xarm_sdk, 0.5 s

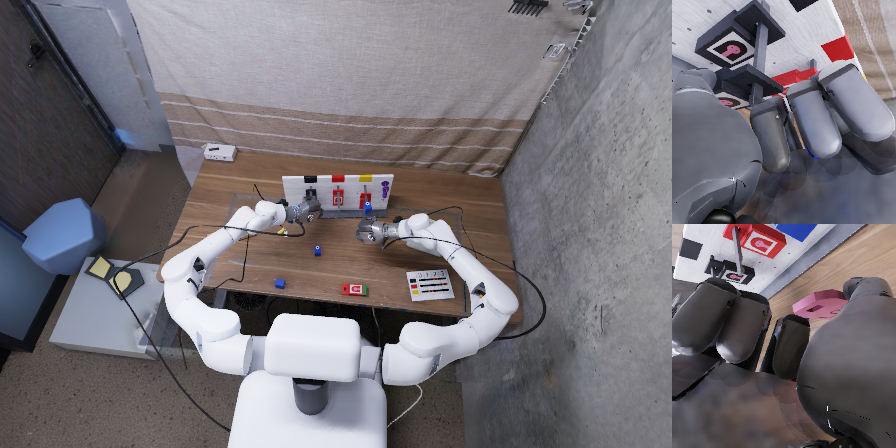R 587 -138 170, 71 7 -70, 11 -99 0, 39, tips -24 -140 237, -22 -185 237, -4 -138 138, 19 -142 130, 32 -145 124. L 673 99 163, 86 8 -50, 9 -100 -1, 42, tips -51 142 230, -50 193 231, -18 138 131, 4 142 127, 23 145 123. Camera -184 -41 1394, 54 2 -84, 7 -100 2
right.set_servo_cartesian([586.6, -138.1, 170.5, 179.6, -45.2, 6.4])
right.set_gripper_position(353)
right.move_thumb(-24.1, -139.7, 237.4)
right.move_index(-21.6, -185.1, 237.3)
right.move_middle(-4.1, -138.0, 138.3)
right.move_ring(18.6, -141.9, 130.0)
right.move_little(32.4, -145.1, 124.0)
left.set_servo_cartesian([673.2, 98.8, 162.6, -179.3, -59.9, 4.5])
left.set_gripper_position(377)
left.move_thumb(-51.2, 142.5, 230.2)
left.move_index(-50.0, 193.3, 231.3)
left.move_middle(-18.4, 138.3, 130.7)
left.move_ring(4.2, 142.2, 127.3)
left.move_little(22.5, 144.5, 123.1)

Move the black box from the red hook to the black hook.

right.set_servo_cartesian([586.5, -138.3, 170.5, 179.7, -45.3, 6.4])
right.set_gripper_position(0)
left.set_servo_cartesian([698.6, 101.3, 163.5, -179.4, -60.1, 4.7])
left.set_gripper_position(0)
left.move_index(-49.9, 193.1, 231.3)
left.move_little(22.5, 144.6, 123.0)
